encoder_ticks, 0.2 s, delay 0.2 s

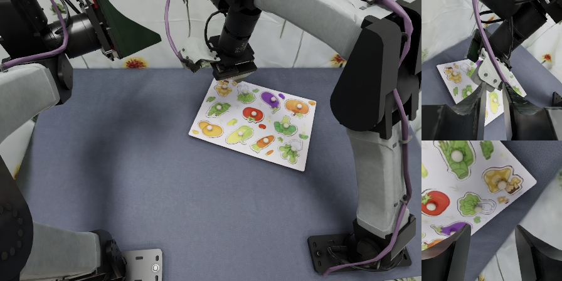R joints 30 130 122 -72 -6 -81, 420 -30 102, 9 17 -98, 93 35 14, 51. L joints 10 87 51 35 72 -31, 370 144 252, 46 -89 -1, -74 -40 54, 18. Camera -25 77 565, 48 -7 -88, -8 -100 4
2392,3526,3433,1224,1982,1129,51,2163,3039,2623,2444,2870,1695,18

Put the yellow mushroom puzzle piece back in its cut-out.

done
